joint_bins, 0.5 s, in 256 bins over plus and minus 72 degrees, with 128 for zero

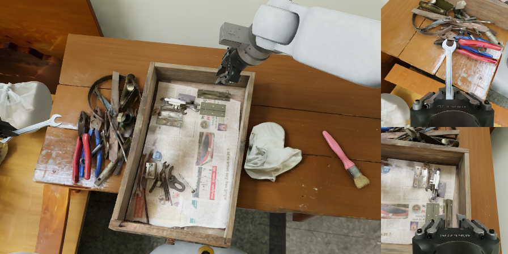R joints -141 -78 82 75 68 -27 -37, 557 42 128, 10 34 -93, 99 2 11, 24. L joints 88 24 3 -79 -62 -17 52, 351 559 102, 19 -37 -91, -89 -45 0, 13. Camera 89 61 951, 36 4 -93, 12 -99 0

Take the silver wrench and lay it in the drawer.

128 128 128 128 128 128 128 59 128 128 128 128 128 128 128 0
